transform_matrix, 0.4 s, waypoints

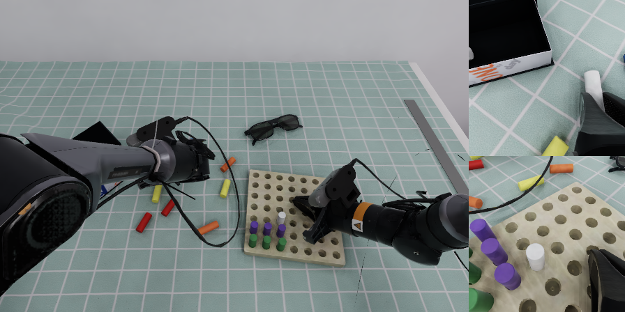R 331 -114 25, 58 60 -55, 71 -70 -1, 0. L 426 167 14, 52 36 -77, 57 -82 0, 12. Camera 25 32 554, 63 -2 -78, -2 -100 2
right matrix: 0.391 0.715 0.580 0.331 0.391 -0.699 0.599 -0.114 0.833 -0.008 -0.553 0.025; gripper: 0.000
left matrix: 0.637 0.566 0.524 0.426 0.439 -0.825 0.357 0.167 0.634 0.003 -0.773 0.014; gripper: 0.012

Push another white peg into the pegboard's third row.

right matrix: 0.407 0.717 0.566 0.329 0.406 -0.697 0.591 -0.115 0.818 -0.010 -0.575 0.022
left matrix: 0.594 0.692 0.409 0.401 0.671 -0.707 0.223 0.129 0.444 0.142 -0.885 0.046; gripper: 0.000
